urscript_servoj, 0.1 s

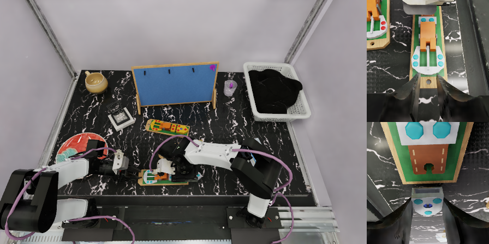R joints 58 105 64 -51 0 -32, 161 -82 25, 0 -3 -100, 100 0 -1, 38. L joints -4 76 19 -19 71 74, 159 144 50, 1 -95 -32, -100 -2 1, 22. Camera -124 -21 889, 54 -2 -84, 0 -100 2
servoj([1.0160, 1.8331, 1.1226, -0.8960, 0.0029, -0.5564]) # right
rq_move(140) # right
servoj([-0.0708, 1.3267, 0.3325, -0.3269, 1.2365, 1.2894]) # left
rq_move(190) # left

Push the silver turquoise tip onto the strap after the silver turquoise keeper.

servoj([1.0196, 1.8444, 1.1492, -0.8910, 0.0081, -0.5593]) # right
rq_move(176) # right
rq_move(188) # left
